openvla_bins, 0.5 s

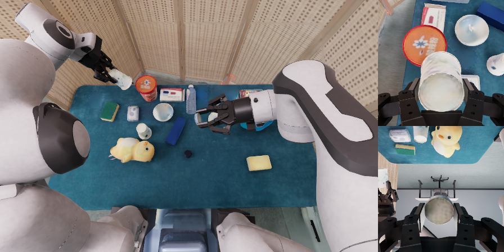R 44 -26 534, -91 16 38, 1 93 -37, 37. L -347 -236 751, 43 30 85, 10 92 -37, 52. Camera 871, 1 -37 -93

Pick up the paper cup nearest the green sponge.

128 128 128 128 128 128 1 159 158 111 131 174 111 38
